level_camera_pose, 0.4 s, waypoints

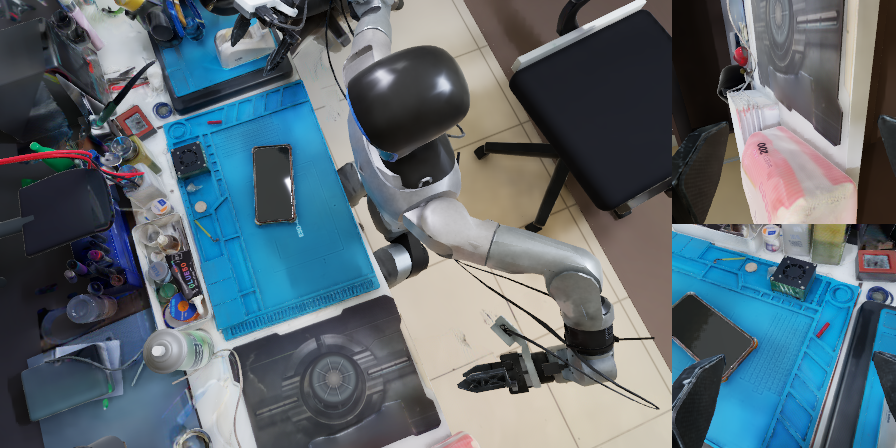R -152 687 500, -56 58 -58, -69 5 72, 82. L 220 791 -56, -91 38 -19, 37 93 8, 82. Camera 862, 0 96 26, 100 0 0
R462672375444558442431505572082 L555698236409538481537593508082

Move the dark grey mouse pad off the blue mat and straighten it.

done
